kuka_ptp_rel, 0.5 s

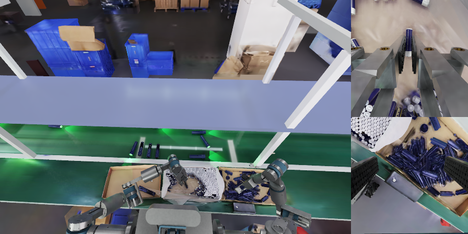R joints 142 -47 -94 -116 72 140 1, 334 -410 217, 20 6 -98, 59 -80 7, 92. L joints -125 -108 152 -68 -38 88 65, 387 -58 24, -13 -27 -95, -75 65 -8, 8. Camera -58 -16 1302, 67 4 -74, 4 -100 -1

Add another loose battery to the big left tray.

R: GRIP(92.7)
L: PTP_REL {A1 -5.11, A2 3.95, A3 -4.76, A4 -14.90, A5 -5.85, A6 13.79, A7 -5.41}
L: GRIP(0.0)
